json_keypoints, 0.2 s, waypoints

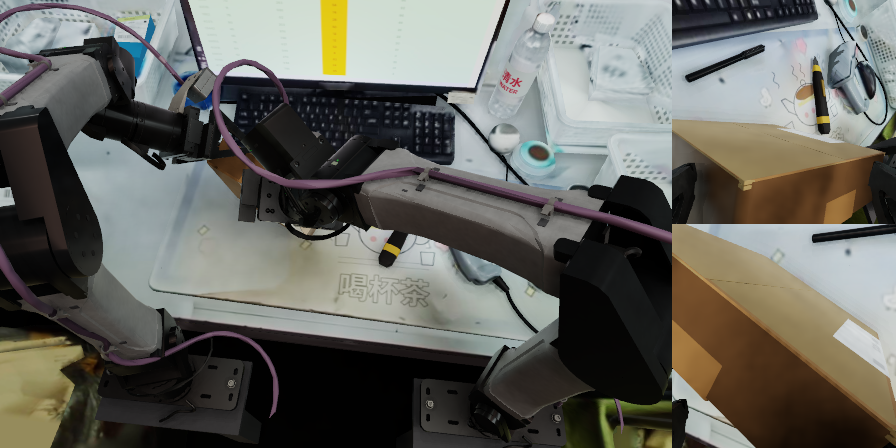R 237 95 155, 39 38 -84, 18 -92 -34, 90. L 312 183 180, 27 -75 -60, -37 -66 66, 90. Camera -103 -7 709, 50 3 -87, 10 -100 2
{"right": {"points": [189.7, 48.5, 255.6, 227.1, 145.2, 174.0, 246.5, 44.1, 136.6]}, "left": {"points": [280.4, 273.5, 252.5, 292.1, 147.2, 216.4, 332.8, 219.0, 144.4]}}

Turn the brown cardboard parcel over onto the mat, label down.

{"right": {"points": [191.1, 54.9, 255.0, 236.3, 156.7, 184.3, 259.5, 58.2, 142.3]}, "left": {"points": [273.7, 272.6, 241.2, 286.0, 144.9, 210.4, 327.7, 213.9, 136.1]}}
